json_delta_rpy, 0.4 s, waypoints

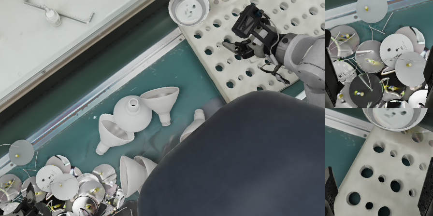R 342 -328 217, 81 20 -55, 30 -95 9, 79. L 351 347 223, 73 -17 -66, -25 -97 -4, 77. Camera 190 25 1049, 13 -10 -99, -62 -78 0

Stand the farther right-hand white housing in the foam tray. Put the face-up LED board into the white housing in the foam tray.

{"right": {"position": {"x": -104.9, "y": 102.1, "z": -63.1}, "rotation": {"roll": -15.0, "pitch": -6.3, "yaw": 10.3}, "grip": 0.28}, "left": {"position": {"x": -15.0, "y": -32.0, "z": -83.4}, "rotation": {"roll": 13.8, "pitch": 21.9, "yaw": 2.4}, "grip": 0.17}}
